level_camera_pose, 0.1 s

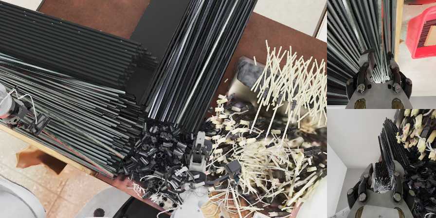R 116 969 152, 20 22 96, 21 94 -26, 48. L -467 1116 235, 13 99 -8, -54 0 -84, 30. Camera 1216, 0 97 24, 100 0 0
R529742288520522596521594474048 L383779309513599492446500416030

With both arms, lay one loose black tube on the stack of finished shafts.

R529742288520521596521594474047 L383780308513599492446500416031
